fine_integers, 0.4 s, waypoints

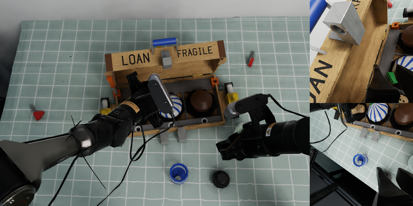R 185 -138 166, 18 48 -86, 46 -81 -35, 23. L 347 10 104, 69 -47 -55, -72 -43 -54, 30. Camera 3 0 849, 38 3 -93, 0 -100 -3
18452,-13784,16557,-25986,-5861,-4050,2258,34747,995,10446,-21697,16452,-14610,2986

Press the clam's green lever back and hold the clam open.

18451,-13797,16547,-25997,-5871,-4031,2182,35097,1770,9653,-21638,16197,-14269,2954
